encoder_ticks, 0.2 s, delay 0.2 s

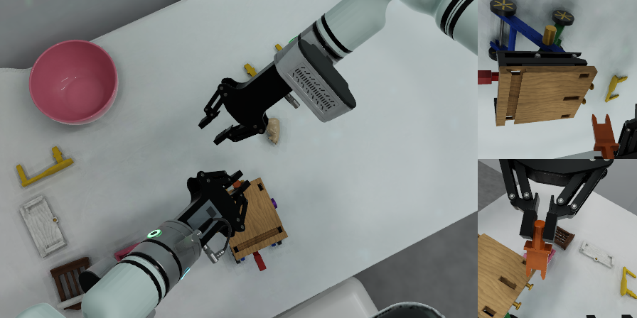R joints 52 92 -124 -35 126 71 228, 392 -44 174, 0 80 -60, 87 30 40, 25. L joints -23 -97 123 120 -46 -56 -156, 298 -30 225, 32 -69 -65, 95 18 27, 9. Camera 171 35 949, 21 -11 -97, -47 -88 0
2637,3098,639,1654,3479,2856,4647,25,1785,946,3449,3409,1520,1414,269,9

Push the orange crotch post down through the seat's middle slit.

2638,3098,639,1653,3479,2857,4647,24,1644,1019,3404,3254,1203,1386,407,0
